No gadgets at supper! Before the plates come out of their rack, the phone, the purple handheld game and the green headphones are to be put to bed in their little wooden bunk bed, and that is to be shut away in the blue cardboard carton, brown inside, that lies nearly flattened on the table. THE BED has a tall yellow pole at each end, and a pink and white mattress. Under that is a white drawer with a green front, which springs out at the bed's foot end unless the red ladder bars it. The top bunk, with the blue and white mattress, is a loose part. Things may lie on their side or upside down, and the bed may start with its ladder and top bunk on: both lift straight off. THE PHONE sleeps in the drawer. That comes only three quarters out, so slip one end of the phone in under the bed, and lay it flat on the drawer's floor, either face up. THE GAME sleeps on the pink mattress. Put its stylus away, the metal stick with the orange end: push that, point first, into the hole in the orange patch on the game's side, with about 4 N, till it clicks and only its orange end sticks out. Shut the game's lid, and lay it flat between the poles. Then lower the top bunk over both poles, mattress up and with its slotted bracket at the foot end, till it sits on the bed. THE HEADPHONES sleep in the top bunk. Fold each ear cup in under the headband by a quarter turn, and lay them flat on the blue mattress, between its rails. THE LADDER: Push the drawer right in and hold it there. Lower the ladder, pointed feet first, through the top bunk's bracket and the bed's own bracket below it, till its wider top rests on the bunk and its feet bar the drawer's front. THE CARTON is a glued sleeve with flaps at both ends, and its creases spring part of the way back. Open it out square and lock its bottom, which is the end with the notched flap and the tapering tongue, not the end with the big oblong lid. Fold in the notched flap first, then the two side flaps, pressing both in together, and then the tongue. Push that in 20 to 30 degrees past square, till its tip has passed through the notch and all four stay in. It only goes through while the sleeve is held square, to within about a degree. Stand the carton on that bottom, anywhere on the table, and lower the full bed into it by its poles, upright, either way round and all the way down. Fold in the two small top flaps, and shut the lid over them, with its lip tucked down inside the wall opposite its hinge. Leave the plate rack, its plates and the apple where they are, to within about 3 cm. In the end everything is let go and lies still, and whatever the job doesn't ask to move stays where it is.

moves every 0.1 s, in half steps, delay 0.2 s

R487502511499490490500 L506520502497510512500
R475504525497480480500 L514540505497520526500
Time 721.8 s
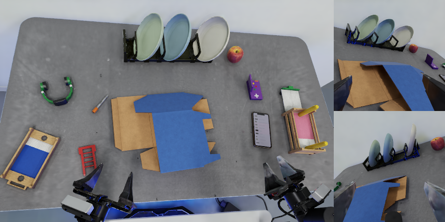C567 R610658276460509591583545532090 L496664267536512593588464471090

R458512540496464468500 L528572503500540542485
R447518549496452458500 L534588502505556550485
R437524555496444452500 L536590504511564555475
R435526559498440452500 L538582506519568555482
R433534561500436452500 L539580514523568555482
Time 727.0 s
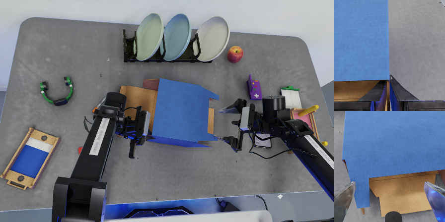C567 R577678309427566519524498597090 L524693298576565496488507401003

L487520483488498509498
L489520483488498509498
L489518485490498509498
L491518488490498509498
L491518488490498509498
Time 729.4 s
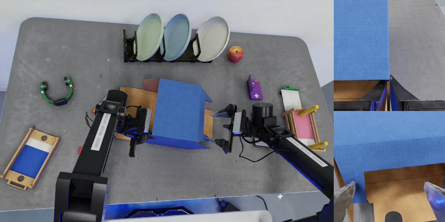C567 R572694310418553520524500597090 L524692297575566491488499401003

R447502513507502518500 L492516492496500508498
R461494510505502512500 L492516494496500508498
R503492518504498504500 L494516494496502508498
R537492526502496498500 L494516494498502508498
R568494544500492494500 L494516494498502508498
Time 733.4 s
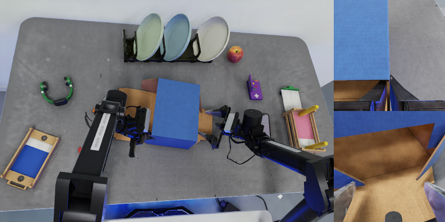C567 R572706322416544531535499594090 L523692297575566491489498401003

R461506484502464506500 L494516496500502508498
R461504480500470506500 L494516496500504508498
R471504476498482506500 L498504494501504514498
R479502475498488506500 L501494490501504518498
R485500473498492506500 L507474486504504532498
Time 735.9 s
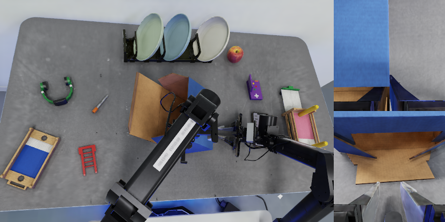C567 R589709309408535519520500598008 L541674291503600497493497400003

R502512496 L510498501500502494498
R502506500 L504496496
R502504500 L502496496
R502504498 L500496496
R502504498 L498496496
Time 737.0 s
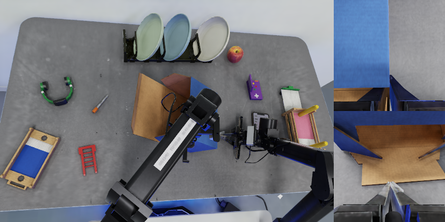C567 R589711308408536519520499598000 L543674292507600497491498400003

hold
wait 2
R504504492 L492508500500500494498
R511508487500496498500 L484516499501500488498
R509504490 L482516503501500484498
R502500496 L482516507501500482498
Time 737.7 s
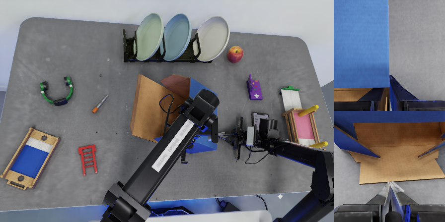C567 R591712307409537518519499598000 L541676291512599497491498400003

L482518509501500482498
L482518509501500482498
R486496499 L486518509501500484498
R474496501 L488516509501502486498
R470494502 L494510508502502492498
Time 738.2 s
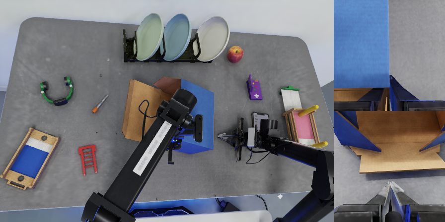C567 R591712307409537517518499598000 L536679291525597495492497400003

R474492507 L500506508
R480480507502502506500 L500504506
R482468505502500508500 L500506506502500498498
R476454505503498512500 L498506508
R464442504505496516500 L498506506502500498498
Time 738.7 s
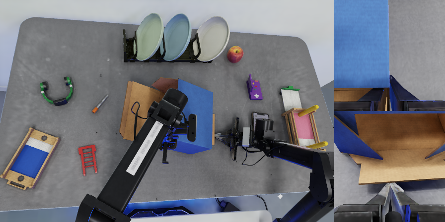C567 R586711307409537519520500598000 L535680291529596495491497400003

R454440502507494516500 L500508504
R450442499505492514500 L504508504502502496498
R456454498503492510500 L508504504500502494498
R462466496502494506500 L510506503500504494498
R474476497502494506500 L512504503500504494498
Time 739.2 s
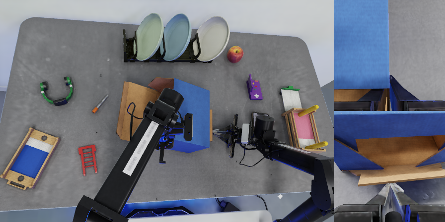C567 R579703309407532519520500598000 L533681292529596496492498400003

R484480499506496506500 L512504503500502494498
R488480497506494506500 L512504503502502494498
R488480497506494504500 L512502503
R488482497506494504500 L512502503
R488482497506494506500 L510500503
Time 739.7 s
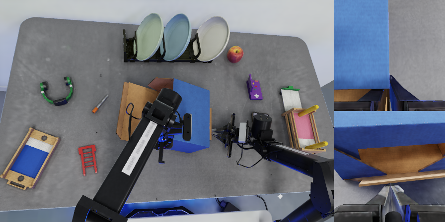C567 R577703309407532519521501598000 L533681292530595496492498400003

R490484497506494506500 L508500500
R492488496502496504500 L506500500
R496492496 L504498500
R498496496
hold
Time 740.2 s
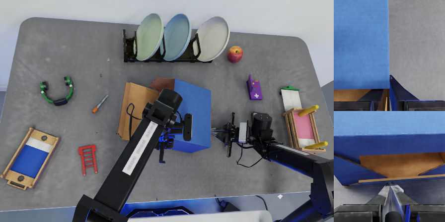C567 R576701309406530518519499598000 L534682292531595496491498400003

hold
hold
R490494499500498502500 L500502500502500500498
R480486499 L502506498504502500498
R472482501502498504500 L502506498
R468482502502498504500 L500504500
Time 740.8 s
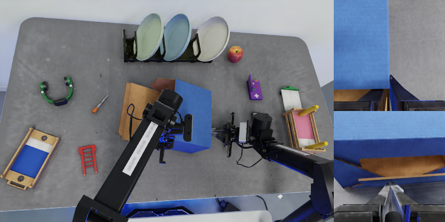C567 R575699308406529517518500598000 L534682291532595496491499400003

R466484506502500506500 L500504502
R464486508502502508500 L504502502
R454486506506500508500 L506502500
R448484501508496506500 L510504501
R448484499506494504500 L514504501
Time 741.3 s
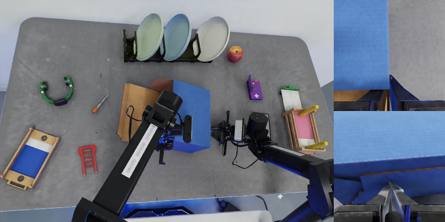C567 R568697309405525519520502598000 L533682291530595497492499400003

R448486497506494504500 L516504501502504496498
R470494500 L516504501502504496498
R488500503 L514504501502504496498
R492500504 L514504501500504496498
R492500504 L514504501
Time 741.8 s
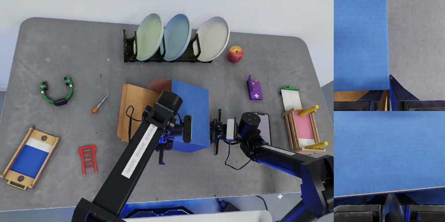C567 R561695309404523516517500599000 L533682291530595498493500400003

R494500504 L514504501500504496498
R496500504 L514504501500504496498
L514504501500504496498
L514504501500504496498
L514504501500504496498
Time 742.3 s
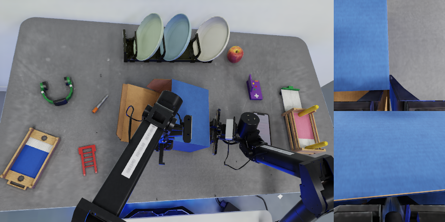C567 R560695309404523516517500599000 L533682291530595498493500400003

L514504501500504496498
L514504501500504496498
L514504501500504496498
L514504501500504496498
R524502499500502496500 L512504501500504496498
R546502498500502494500 L508504500500504496498
R582504494499500490500 L506504500
R606508493499500488500 L494500500
R620514494497504486500 L486500501502498506498
R621520488493506484500 L484500501500498506498
R609522486493504486500 L482500501500496508498
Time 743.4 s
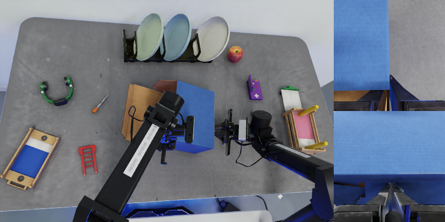C567 R576693308405527515515497599000 L537682291534594496489500401003

R595522485493504486500 L478500505502494508498
R569520484493502490500 L480502505502494508498
R553518485490502491500 L482502503502496508498
R533516488492502494500 L488502501500496506498
R523514489492504496500 L492502502
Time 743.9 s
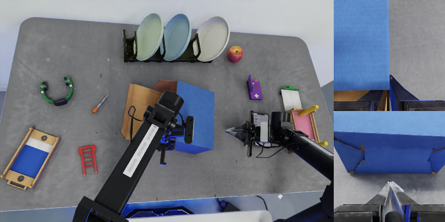C567 R593694307407534516515496599000 L535682291533594497489501401003

R516514491492504496500 L494502500
R516514493492506496500 L496502500
R516514493492506496500 L496502500
R516512495492506496500 L496502500
R512510497494504496500
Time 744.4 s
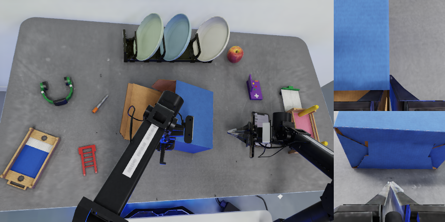C567 R595695307407535516516496599000 L535682292532595497490501401003

R508506496
R504504498
hold
hold
hold
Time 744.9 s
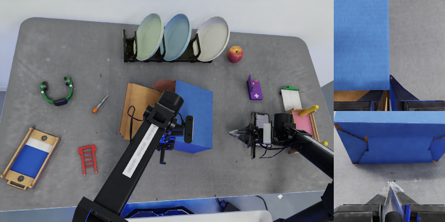C567 R596696306408536516517499599000 L535682292532595497490501401003

hold
R518486501490512497500 L500482504504504504498
R538472502480526495500 L502460508510510509498
R562464497462544494500 L507444518523526521498
R575466490448558495500 L523434529537544528498
R581470486440564497514 L526440531542556532498
R581470486440566501508 L519452529540558536498
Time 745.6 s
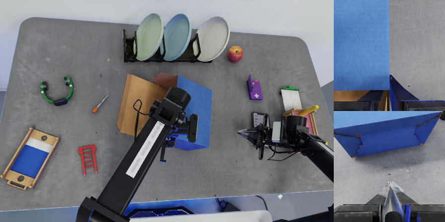C567 R607689305416545531541515590000 L533674295515599506479509403003

R581472484440568503509 L515466527538558540498
R579470484442570503505 L515472527538558542498
R581470484444570503511 L517476527540556542498
R583470482444570503508 L518478533542554540498
R583470482446570503510 L522480543544554538498
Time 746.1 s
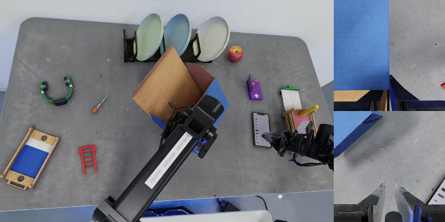C567 R626681302438563547579546541016 L534668300485593533435516426003

R583470480446570501507 L525480553548556537498
R585472478448572499510 L527492565548556537498
R587476476448574497507 L528498574548554535498
R589480477450576497509 L523506565541544528498
R589482479452576498507 L517508553533534520498
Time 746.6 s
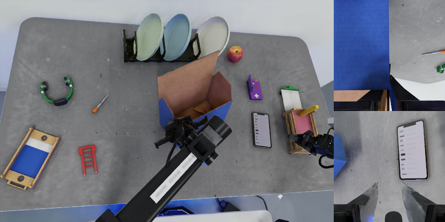C567 R649672297469585543581547466034 L535671311475567570406502465003

R587486480454576498500 L516506535522520507498
R587490482454578498500 L519508519514512499498
R583496486456580498500 L518504509506508496522
R581502490458580498500 L516496505502508498522
R573510492460576498500 L518498503500508498515
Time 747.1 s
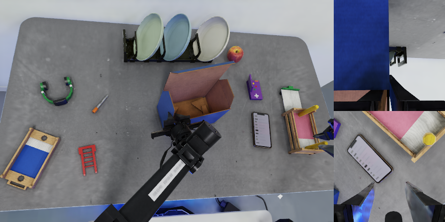C567 R669669296490597522543524413039 L535674316477556579404499473015

R566516493462572498500 L520498501500508496500
R546516492470554498500 L520498501500508496500
R532514492478538497500 L520498501498508496500
R516506493488520497500 L516498501498508496500
R510504495494510498500 L510498501500506496500
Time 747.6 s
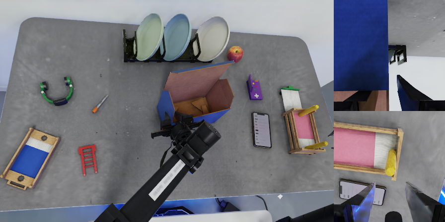C567 R681671296496600504504504400039 L536674316478556580403499474023

R506502494496504498500 L506498500
R506504496
R506504498
R506504498
R504502498
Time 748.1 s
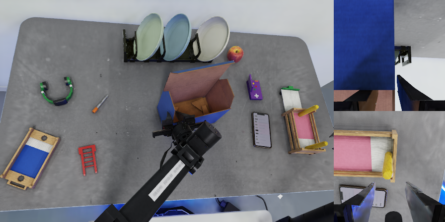C567 R681672295496600502500502400039 L537675316481557580403500476023

hold
hold
hold
hold
R500500500502472500500 L499486482
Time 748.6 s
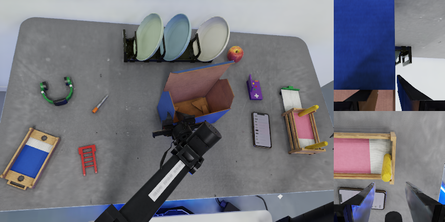C567 R682672295497600501502501400039 L537674316481557580403500477023

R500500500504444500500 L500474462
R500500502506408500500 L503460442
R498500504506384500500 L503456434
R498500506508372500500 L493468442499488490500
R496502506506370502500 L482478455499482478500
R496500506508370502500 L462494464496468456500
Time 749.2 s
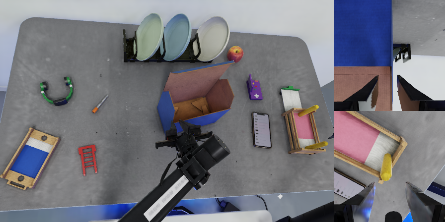C567 R682672294497600502564503423039 L539666304483558580403503477023

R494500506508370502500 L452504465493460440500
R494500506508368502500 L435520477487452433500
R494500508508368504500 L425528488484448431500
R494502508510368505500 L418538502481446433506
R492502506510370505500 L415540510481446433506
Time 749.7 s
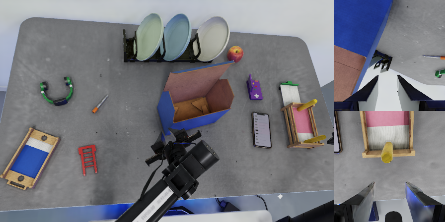C567 R683672294495600501599505514039 L526668297487569571424539448023

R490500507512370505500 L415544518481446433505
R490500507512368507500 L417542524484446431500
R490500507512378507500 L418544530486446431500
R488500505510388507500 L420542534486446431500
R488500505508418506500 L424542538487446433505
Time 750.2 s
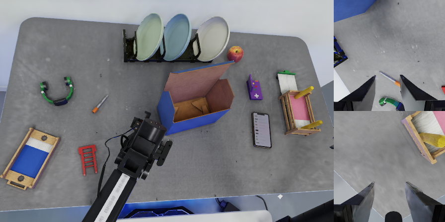C567 R684673294494600500542503591039 L502679301498583556481554418030

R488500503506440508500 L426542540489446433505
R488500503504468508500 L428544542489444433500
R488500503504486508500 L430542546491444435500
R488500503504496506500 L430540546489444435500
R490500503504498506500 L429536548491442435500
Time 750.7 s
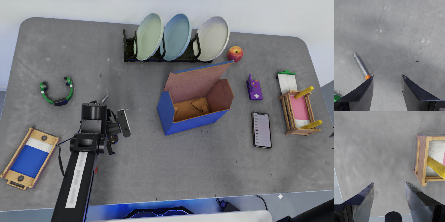C567 R684673295493600499501501600039 L482692310517585550544538419035

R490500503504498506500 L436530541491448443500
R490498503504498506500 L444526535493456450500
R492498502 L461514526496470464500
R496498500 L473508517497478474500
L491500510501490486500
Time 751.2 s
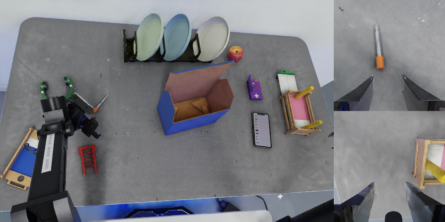C567 R683673295490600500500500600039 L466701318531579553582505443035

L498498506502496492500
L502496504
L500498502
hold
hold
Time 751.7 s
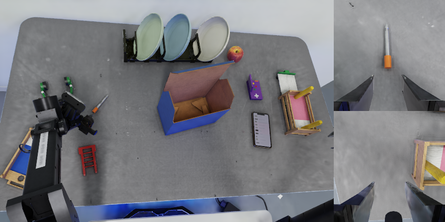C567 R683673295490599500500500600039 L465701319533577554584502446035

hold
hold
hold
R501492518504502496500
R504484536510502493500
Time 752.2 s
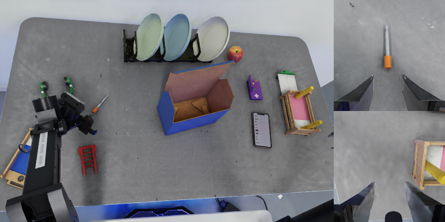C567 R683672296490600501500499600039 L465701319534577554584501446035

R501486564513502487500
R500492584515502485500
R500504582511502487500
R504514570503502488500
R504522546501502488500
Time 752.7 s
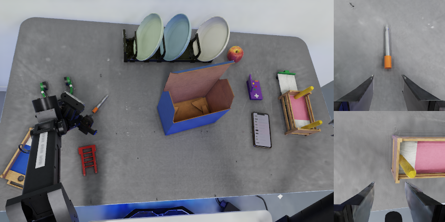C567 R682669310498599512499488599039 L465701319534577554584501446035

R501526524501502490500
R505514512502502492500
R505502510502502494500
R504500506
R502502504
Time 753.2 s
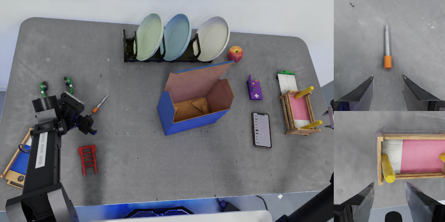C567 R683672316503599512499488599039 L465701319534577554584501446035

R502504502
R502504502
R502504502
R502502502
hold
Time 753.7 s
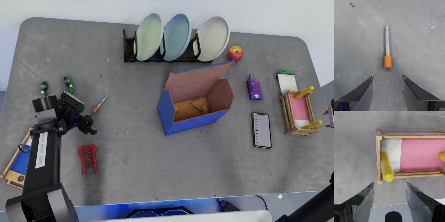C567 R683672316505599512499488599039 L465701319534577555584501446035

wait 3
R500528500494500504500
R500556500490500505500
R500574500486500507500
R502572502488500507500
R500556502490500505500
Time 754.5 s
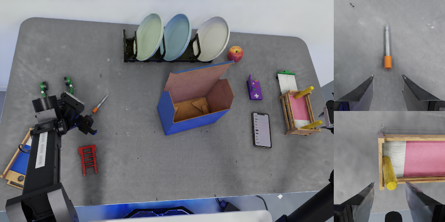C567 R683681316502600506500494600039 L465701319534577555584501446035

R500542502492500504500
R500520500496500502461
R500508500500500502461
R500500500500500500476
R500500500500500500484
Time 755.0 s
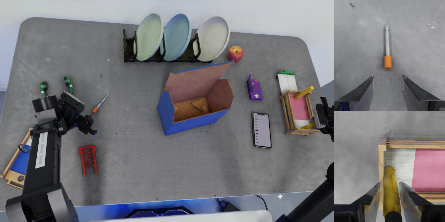C567 R683690316499600500500500600017 L465701319534577555584501446035

R500500498500500500484
R500500498500500500483
R498480494
R497460490
R489446489
R483442489502504502490
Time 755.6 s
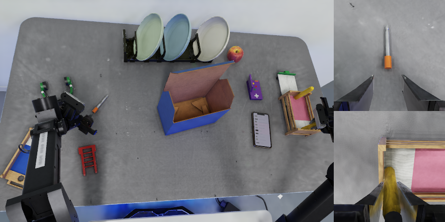C567 R682687315499600499500501600017 L465701319534577555584501446035

R447446483502514502490
R417448482502524502490
R387450480502532502490
R379452476504540500490
R373460471504544500490
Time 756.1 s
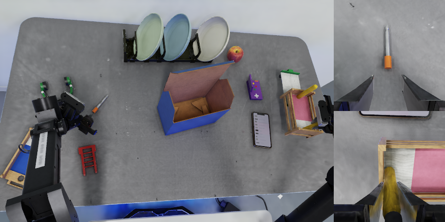C567 R668676311498600498512502599017 L465701319534577555584501446035

R375466472506546500490
R375474474504548500490
R373478477506548500490
R371484477506548500490
R373486477506548500490
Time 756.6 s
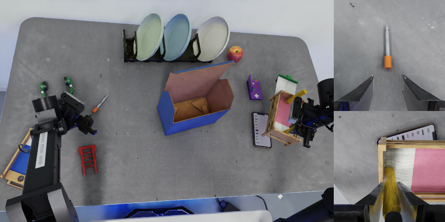C567 R636670302498600497543503590017 L465701319534577555584501446035

R373488477504548500490
R373490477504548500490
R375492472504548500490
R377494470504550500490
R377498472504550498490
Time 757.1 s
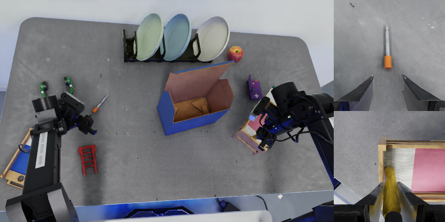C567 R603669295498600498570503572017 L465701319534577555584501446035

R377502474502550498490
R377506476504550498490
R379510476504550498490
R379518478504550498490
R381526482504550498490
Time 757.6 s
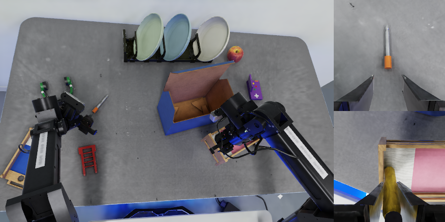C567 R571671287498600498590503543017 L465701319534577555584501446035

R397530485504544498490
R411528485504540498490
R440528491504528498490
R466532494504520496490
R490534503506510496490
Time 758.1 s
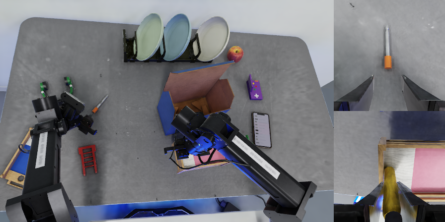C567 R545680281498600498599503515017 L465701319534577555584501446035

R498538508506504498490
R501530512508502500490
R501520512508502500490
R501506512508502500514
R501502510506500500513
